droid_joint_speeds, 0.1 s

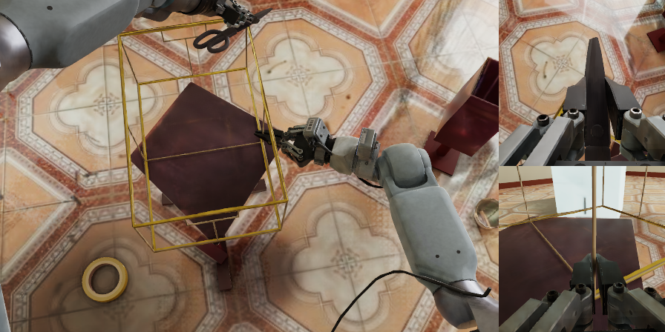R joints -28 70 -9 54 28 11 -60, 574 46 319, 21 96 -17, 98 -21 1, 5. L joints 135 67 -70 -57 -115 23 26, 752 85 464, 44 -51 -74, -67 -74 11, 16. Camera 127 4 1186, 39 6 -92, 14 -99 0

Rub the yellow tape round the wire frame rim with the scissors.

[0.02, 0.01, 0.00, -0.03, 0.00, 0.01, -0.01, 1.00, -0.03, -0.04, 0.07, -0.05, 0.30, -0.20, 0.40, 1.00]
